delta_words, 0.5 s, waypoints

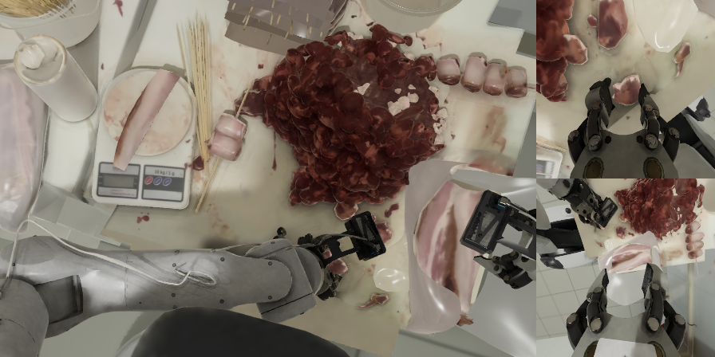R 295 968 84, -44 87 23, 46 0 89, 61. L 100 1210 64, 35 92 15, 39 1 -92, 43. Camera 1222, 0 99 17, 100 0 0

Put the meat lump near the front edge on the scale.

R right 0 open 1 L left 2 up 24 tipaway 0 close 43
